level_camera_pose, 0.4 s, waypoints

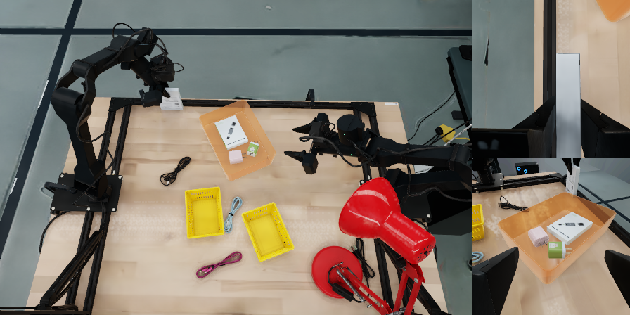R 173 870 472, -86 40 33, 35 0 94, 79. L -245 928 697, 39 92 0, -3 1 -100, 16. Camera 1023, 0 90 43, 100 0 0
R543717368414540533535500594079 L439732424539592500497501400016

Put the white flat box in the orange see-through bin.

R543717368414540532535500594079 L439727424539592499496501400007
